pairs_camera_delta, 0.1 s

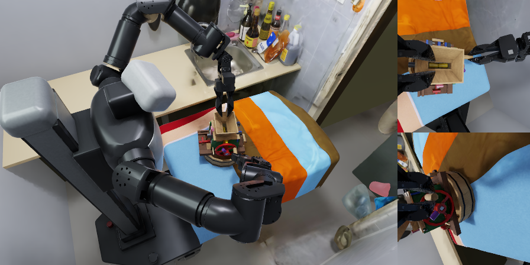R 171 103 1123, -24 -19 95, -96 -11 -27, 16. L 118 -82 1121, 5 90 43, -100 7 -3, 20. Camera 1146, 0 -57 -82

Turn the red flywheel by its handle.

R: position x=-10 y=-5 z=-9 rotation rx=+0.0 ry=-0.2 rz=-0.1 grip=-16 | L: position x=-25 y=-16 z=-7 rotation rx=-1.4 ry=-0.3 rz=-5.6 grip=+7
